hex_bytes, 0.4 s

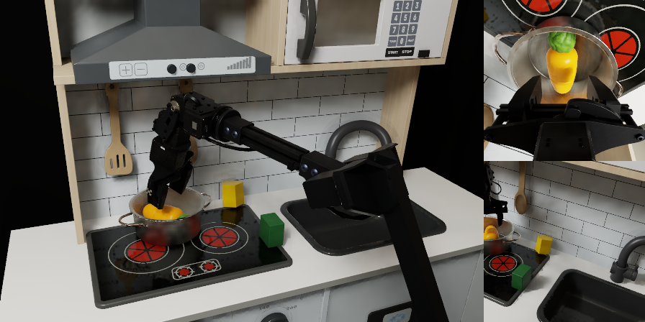R -107 326 625, -23 95 22, -48 8 -87, 49. Camera 467, 1 39 92, 100 -3 0

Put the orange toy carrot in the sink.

8338148C571E9657D0279
